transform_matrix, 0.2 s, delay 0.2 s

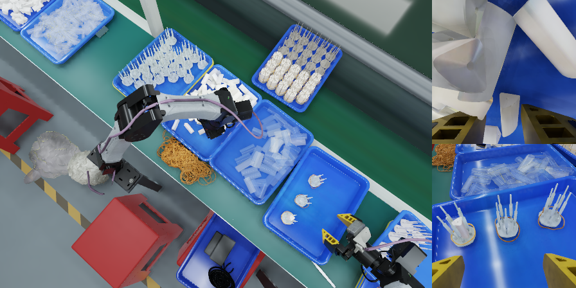R 290 -288 122, 19 88 -43, 98 -22 -1, 62. L 322 226 26, -5 28 -96, -41 -88 -23, 28. Camera 92 3 947, 21 16 -96, 62 -78 0
right matrix: 0.100 0.976 0.191 0.290 0.418 -0.216 0.883 -0.288 0.903 -0.009 -0.429 0.122; gripper: 0.062
left matrix: 0.909 -0.415 -0.049 0.322 -0.386 -0.879 0.279 0.226 -0.159 -0.235 -0.959 0.026; gripper: 0.028

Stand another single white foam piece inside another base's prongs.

right matrix: 0.100 0.976 0.191 0.290 0.417 -0.216 0.883 -0.288 0.903 -0.009 -0.429 0.122
left matrix: 0.906 -0.421 -0.050 0.321 -0.394 -0.880 0.264 0.224 -0.155 -0.219 -0.963 0.016; gripper: 0.029
